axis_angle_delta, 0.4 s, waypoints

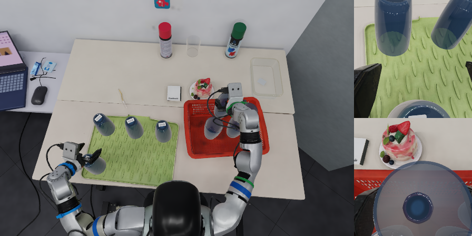R 452 -187 202, 70 14 -70, 13 -99 -7, 76. L 254 352 145, 79 -33 -52, -29 -94 17, 81. Camera 20 8 1015, 39 0 -92, 2 -100 0

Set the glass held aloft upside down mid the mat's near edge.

right position: 0.2 0.1 3.3; rotation: 0.98 -0.17 -0.11 11.1; gripper: 6.0
left position: 4.7 -1.8 2.1; rotation: -1.00 -0.05 0.08 12.7; gripper: 8.2
